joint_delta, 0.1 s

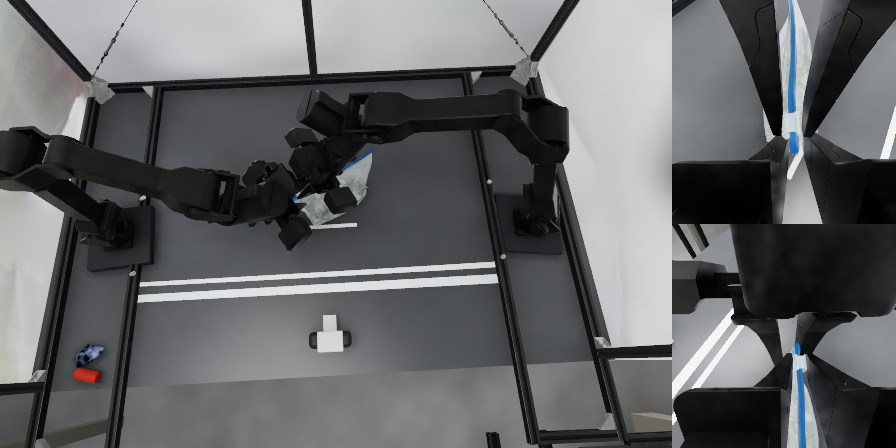R joints -6 113 95 -34 -25 -33, 33 42 159, -31 62 -72, 88 48 4, 9. L joints -12 97 62 -20 -24 -30, 26 48 123, 35 -58 -74, -85 -53 1, 8. Camera -289 -30 876, 33 0 -94, -3 -100 -2

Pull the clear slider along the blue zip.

R497497498494502494495 L500500500500500500492
